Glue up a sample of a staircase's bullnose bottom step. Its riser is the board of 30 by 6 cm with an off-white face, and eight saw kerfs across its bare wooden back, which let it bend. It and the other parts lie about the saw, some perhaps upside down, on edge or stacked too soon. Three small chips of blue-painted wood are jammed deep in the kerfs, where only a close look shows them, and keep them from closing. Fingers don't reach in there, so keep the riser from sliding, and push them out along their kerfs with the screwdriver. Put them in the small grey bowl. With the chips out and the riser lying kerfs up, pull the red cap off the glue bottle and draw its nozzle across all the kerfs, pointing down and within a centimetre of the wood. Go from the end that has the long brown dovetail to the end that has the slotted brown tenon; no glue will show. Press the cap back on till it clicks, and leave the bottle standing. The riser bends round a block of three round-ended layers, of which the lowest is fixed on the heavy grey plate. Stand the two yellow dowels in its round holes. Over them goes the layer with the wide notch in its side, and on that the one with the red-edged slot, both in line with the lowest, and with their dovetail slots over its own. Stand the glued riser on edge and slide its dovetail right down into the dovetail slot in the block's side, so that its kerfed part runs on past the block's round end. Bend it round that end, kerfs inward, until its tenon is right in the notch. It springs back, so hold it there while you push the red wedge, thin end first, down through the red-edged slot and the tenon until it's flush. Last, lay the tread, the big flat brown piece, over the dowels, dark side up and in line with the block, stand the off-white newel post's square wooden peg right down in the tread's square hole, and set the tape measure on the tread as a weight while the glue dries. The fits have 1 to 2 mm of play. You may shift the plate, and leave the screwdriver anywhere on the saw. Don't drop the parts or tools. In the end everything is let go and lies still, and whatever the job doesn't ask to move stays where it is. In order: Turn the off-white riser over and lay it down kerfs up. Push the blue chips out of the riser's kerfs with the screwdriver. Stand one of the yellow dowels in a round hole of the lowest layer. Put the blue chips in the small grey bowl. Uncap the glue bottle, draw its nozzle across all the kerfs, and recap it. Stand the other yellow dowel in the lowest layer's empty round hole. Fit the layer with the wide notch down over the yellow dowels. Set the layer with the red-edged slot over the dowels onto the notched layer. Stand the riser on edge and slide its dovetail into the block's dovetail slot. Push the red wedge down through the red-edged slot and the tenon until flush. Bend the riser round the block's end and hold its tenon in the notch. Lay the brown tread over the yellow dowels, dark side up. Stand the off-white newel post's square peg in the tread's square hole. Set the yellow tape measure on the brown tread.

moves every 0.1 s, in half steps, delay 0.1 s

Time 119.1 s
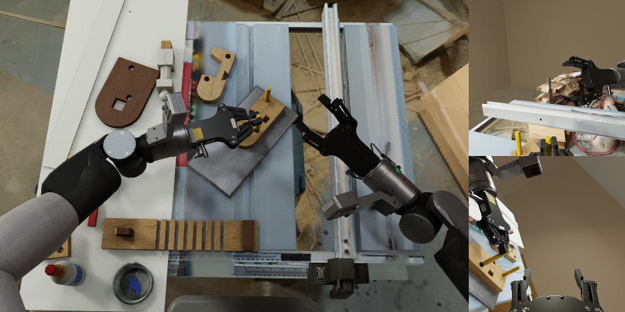C571 R534686335432492573540413528069e619676219 L513707342595507530530499405009e414661263

hold
L500504498
L500508498
L500508498
L500508498
L500510498
L500510498
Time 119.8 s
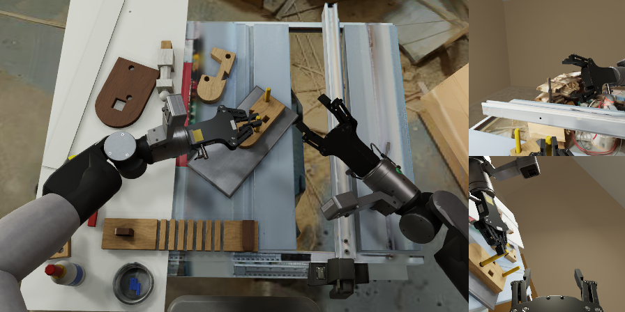C571 R534686335432492573540413528069e619676219 L513708342595507530530499405009e415662263

L500512500
L500514500
L500516498
L500516498
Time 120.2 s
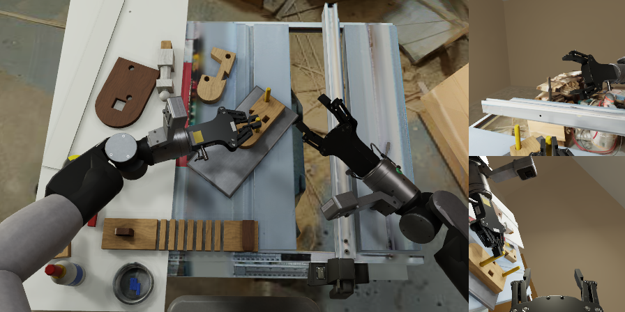C571 R534686335432492573540413528069e619676219 L513710342595507530530499405009e416663263

L500510498
L502504498
L502502498
hold
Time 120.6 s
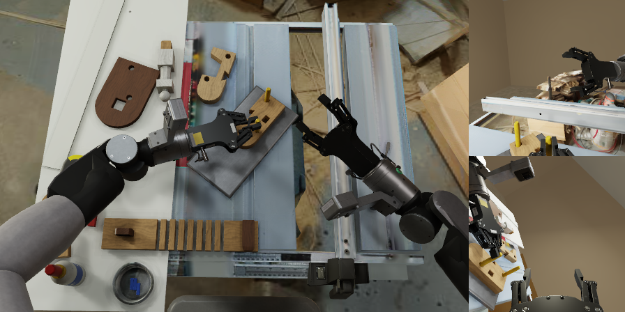C571 R534686335432492573540413528069e619676219 L513712342595507530530499405009e417664263

L500502498498500500540
L500502498498500500540
L500502500500500500540
L500502500500500502535
L500502500500500502521
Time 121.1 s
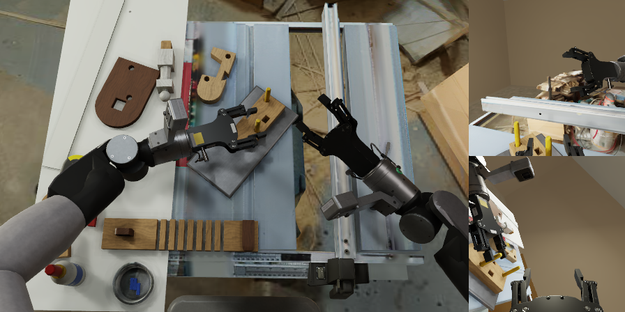C571 R534686335432492573540413528069e619676219 L513712342595507530530499405054e417664263

L500500498500500500511
hold
hold
hold
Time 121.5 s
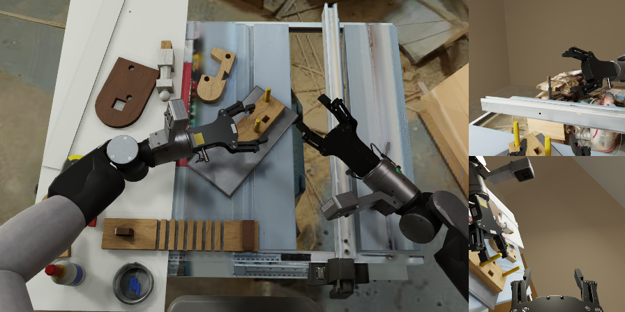C571 R534686335432492573540413528069e619676219 L513712341595507530530499405070e416664263

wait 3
L474490493
L445480486
L443484513496486506500
L458494536492474510500
L478500543490472510500
